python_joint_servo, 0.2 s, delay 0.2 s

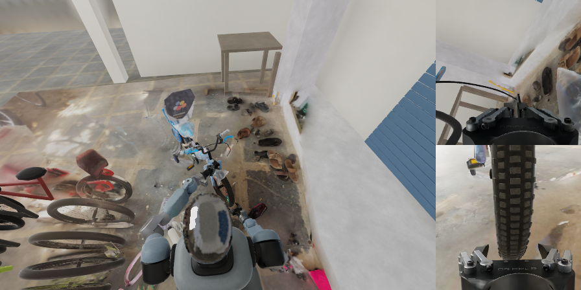R joints -55 74 4 49 18 14 -10, 491 -161 169, 78 35 -52, 39 -92 -5, 79. L joints 22 -69 19 -70 33 -12 6, 679 -74 540, 67 -72 -17, -35 -10 -93, 8. Camera -130 -27 1670, 67 -4 -74, -9 -100 -3
right.servo_j([-0.967, 1.287, 0.075, 0.854, 0.306, 0.238, -0.176])
right.gripper.move(0.079)
left.servo_j([0.387, -1.210, 0.337, -1.214, 0.584, -0.211, 0.109])
left.gripper.move(0.008)

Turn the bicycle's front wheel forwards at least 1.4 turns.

right.servo_j([-1.080, 1.184, 0.070, 1.122, 0.362, 0.175, -0.130])
right.gripper.move(0.080)
left.servo_j([0.377, -1.219, 0.326, -1.227, 0.578, -0.222, 0.094])
left.gripper.move(0.000)
